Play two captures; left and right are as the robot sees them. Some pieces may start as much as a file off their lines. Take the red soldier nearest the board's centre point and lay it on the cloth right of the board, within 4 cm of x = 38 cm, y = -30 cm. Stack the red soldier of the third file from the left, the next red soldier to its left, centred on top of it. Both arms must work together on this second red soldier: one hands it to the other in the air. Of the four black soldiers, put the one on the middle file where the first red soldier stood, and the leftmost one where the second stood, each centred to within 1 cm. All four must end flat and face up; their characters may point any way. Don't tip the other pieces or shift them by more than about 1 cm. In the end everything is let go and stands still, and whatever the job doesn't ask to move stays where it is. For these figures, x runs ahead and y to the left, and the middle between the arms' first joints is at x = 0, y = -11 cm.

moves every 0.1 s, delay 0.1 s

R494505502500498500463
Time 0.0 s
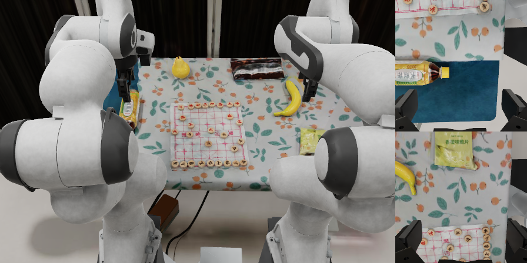C552 R578717459500600502498502400085e576634339 L450720460500600499499499400085e450633343

R488510504500497500463
R471524508500495500465
R456539512499493500480
R442554515498492500494
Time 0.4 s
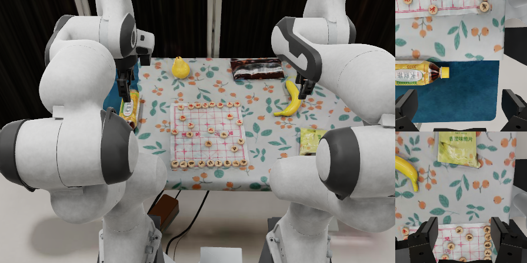C552 R574718460500600503501503400051e576633341 L450720460500600499499499400085e450633343

R435562517497492500500
R432566518496491500500
R432566519496491500500
R432565520496491501500
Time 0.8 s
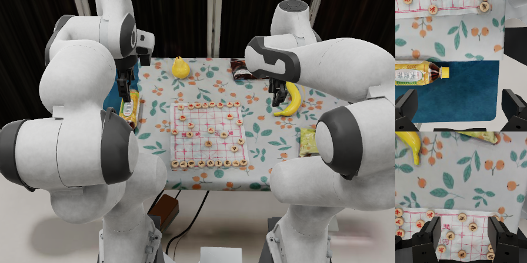C552 R556733465501600504512504401048e576629353 L450720460500600499499499400085e450633343

R432564520496491501500
R431561522496491501500
R430560523496491501500
R431560524497492501500
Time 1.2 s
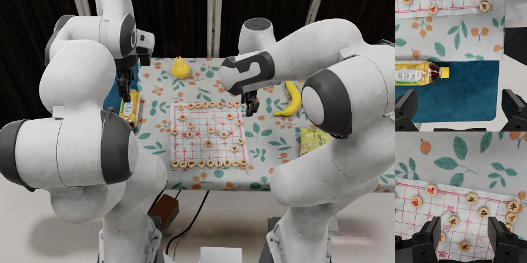C552 R537750470501600503524503403048e572625374 L450720460500600499499499400085e450633343

R434561524497492500500
R444559522497493499500
R452557519497493499500
R468551515498495499500
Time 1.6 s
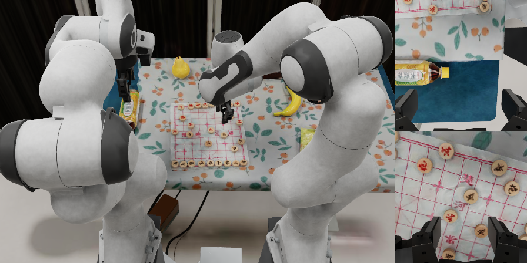C552 R519766474500600502533502405048e565628396 L450720460500600499499499400085e450633343

R480546511499497500500
R490535508
R496526506
R499515505
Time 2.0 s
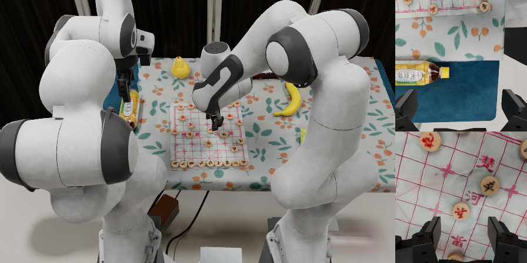C552 R512778477499600500536500407048e561634410 L450720460500600499499499400085e450633343

R499508504
R499505503
R499504503
R499505502
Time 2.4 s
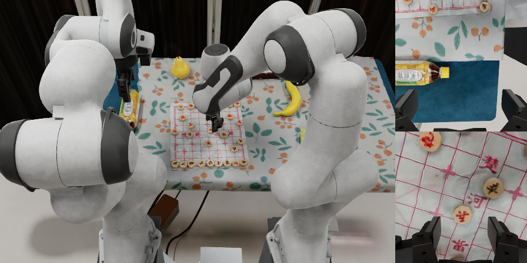C552 R512780477499600500536500407048e560635412 L450720460500600499499499400085e450633343

R499505502
R499505501
R499504501
R500502501
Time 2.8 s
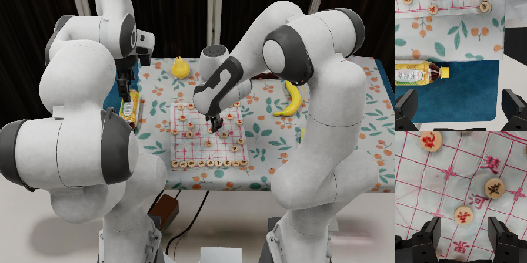C552 R512780477500600500536501407048e560635413 L450720460500600499499499400085e450633343

hold
hold
hold
hold
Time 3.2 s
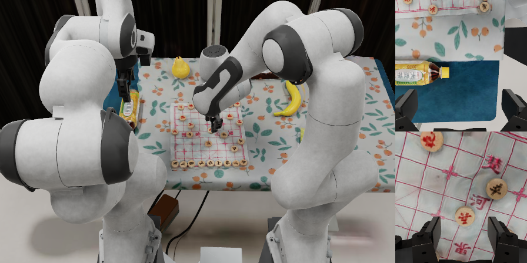C552 R512781478500600500536500407048e560636414 L450720460500600499499499400085e450633343

hold
R500502500
R500506500
R500511500
R499515500
R499515500
R498514500
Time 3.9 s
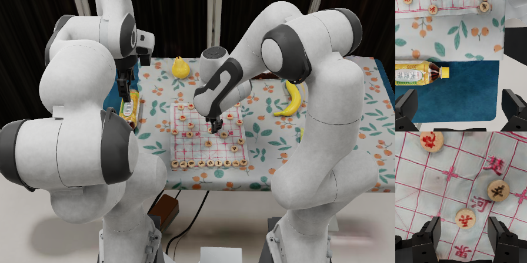C552 R512783478500600501536501407048e559637415 L450720460500600499499499400085e450633343

R498509501
R498505501
R499503501
R499502501
